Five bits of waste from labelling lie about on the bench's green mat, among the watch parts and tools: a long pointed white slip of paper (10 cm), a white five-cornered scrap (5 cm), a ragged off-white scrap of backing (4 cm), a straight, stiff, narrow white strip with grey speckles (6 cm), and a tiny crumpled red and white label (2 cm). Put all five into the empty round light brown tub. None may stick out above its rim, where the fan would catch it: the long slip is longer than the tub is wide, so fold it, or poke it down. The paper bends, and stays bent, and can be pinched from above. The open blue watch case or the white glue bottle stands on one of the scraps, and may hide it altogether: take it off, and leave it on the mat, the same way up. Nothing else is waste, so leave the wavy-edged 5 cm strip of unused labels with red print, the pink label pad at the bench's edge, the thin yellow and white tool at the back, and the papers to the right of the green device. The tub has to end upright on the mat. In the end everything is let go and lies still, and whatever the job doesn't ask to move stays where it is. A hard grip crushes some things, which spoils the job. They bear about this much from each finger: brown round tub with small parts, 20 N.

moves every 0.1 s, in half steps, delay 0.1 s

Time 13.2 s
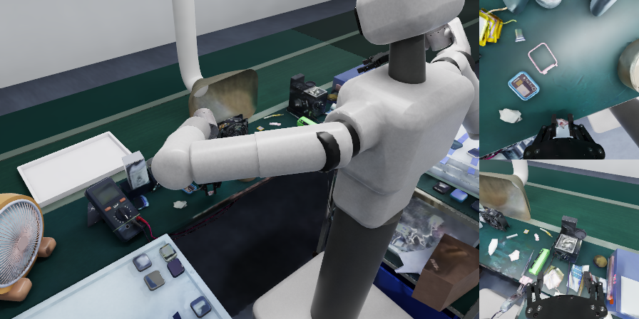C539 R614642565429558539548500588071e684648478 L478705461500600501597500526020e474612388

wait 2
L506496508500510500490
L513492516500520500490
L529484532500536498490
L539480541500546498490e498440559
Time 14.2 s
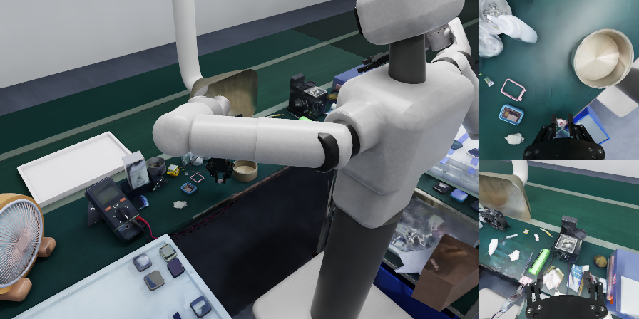C539 R614642565429558539548500588071e684648478 L488699472500600501596500473020e475600404

L549486551500558500490e529434583
L545490552500556502490e536434587
L538496553499558506490
L542502554499558504490
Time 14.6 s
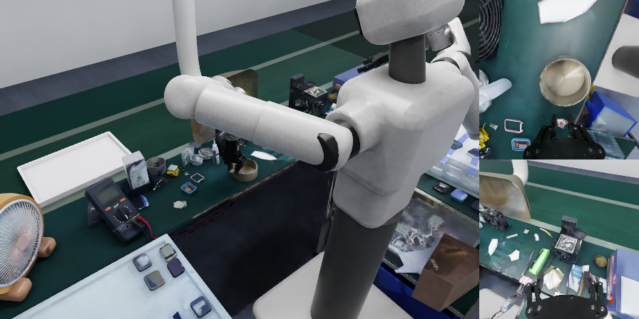C539 R614642565429558539548500588071e684648478 L498698483501600501577500436020e480591418

L538518545500546502490
L530532536500534502490
L516542516498518500490e510536527
L509544504498508500490e499544512
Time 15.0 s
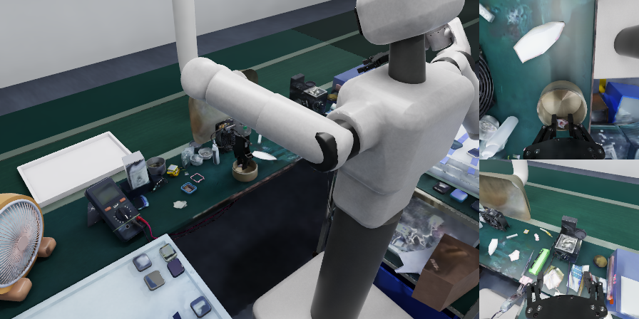C539 R614642565429558539548500588071e684648478 L504703490499600500558501419020e485590428

L504528499499502498514
L502510499500500500512
L501500502500500500509
hold
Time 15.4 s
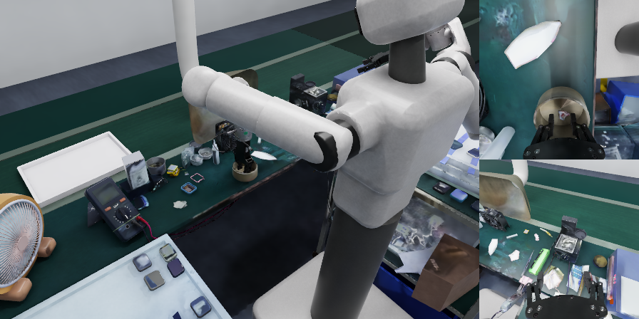C539 R614642565429558539548500588071e684648478 L504706490500600500558500418030e485594429

hold
hold
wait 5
L500482500
L500464500500504500500
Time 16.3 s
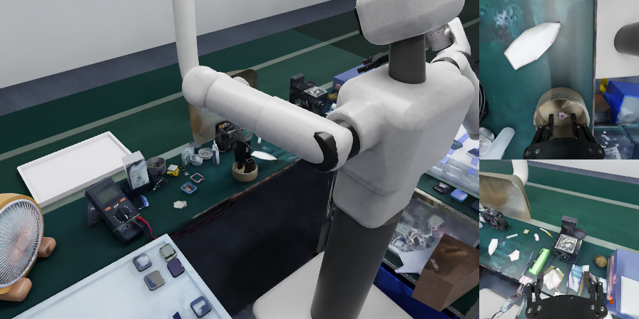C539 R614642565429558539548500588071e684648478 L505706490500600499557499418030e485593428

L484454492502508500500
L469454482502510500500
L442476459500514502506
L427498447500520502506e467500434
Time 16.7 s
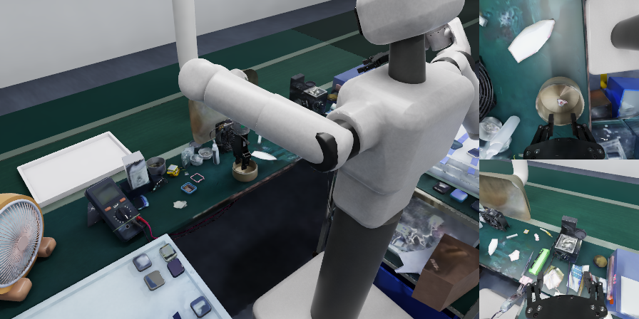C539 R614642565429558539548500588071e684648478 L500698487500600501550500413032e483589422

L410514430500524500510e461516418
L411518426501526496507
L404518422498526500509
L402514424498526501505e474526415
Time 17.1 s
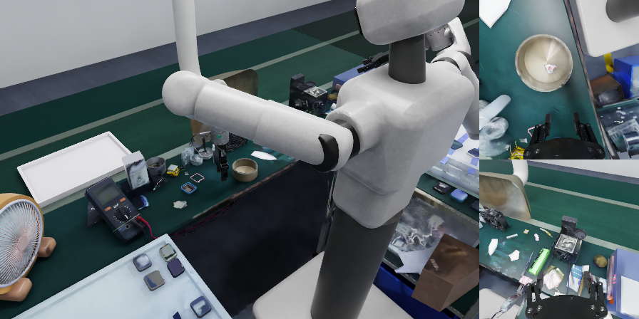C539 R614642565429558539548500588071e684648478 L482701473500600500531500405043e477590408

L401514426500528500509e475540409
L407518427501526496507
L416516434500524498505
L420514441500522500500e494528443
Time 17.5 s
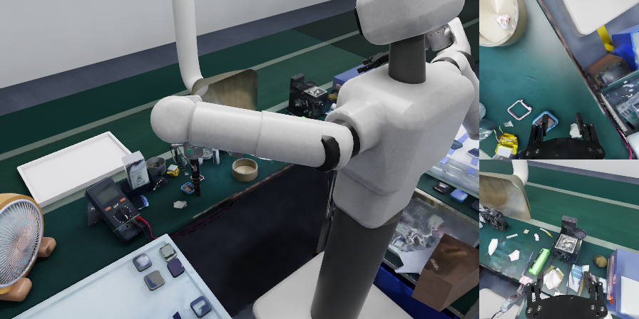C539 R614642565429558539548500588071e684648478 L464704459501600500509500400051e474594395

L442508459500514500500e495532453
L462508470500506498500
L483504485
L491502494
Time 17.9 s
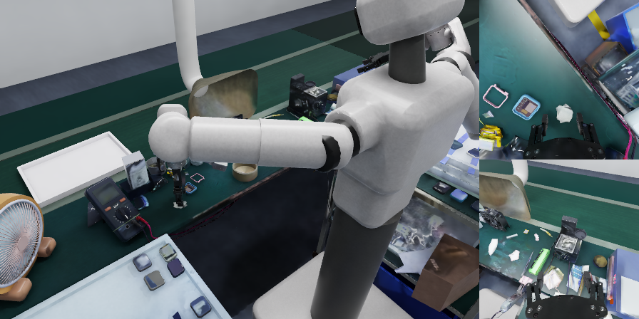C539 R614642565429558539548500588071e684648478 L455705453501600500501500400051e473598389

hold
hold
L497506497501496502500
L496510493501492502500
L498514491500490500500
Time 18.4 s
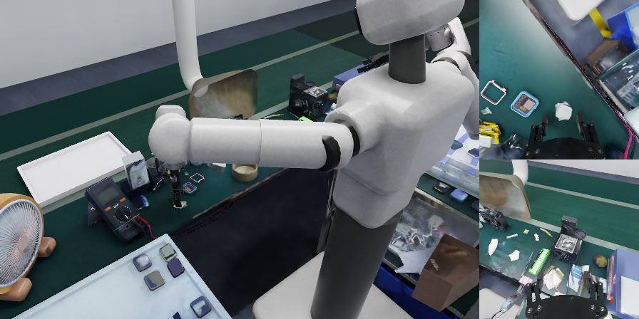C539 R614642565429558539548500588071e684648478 L454706453499600501503501400051e473598388

L498512493500492500500
L497512495
L500514498
L500516498e500518500
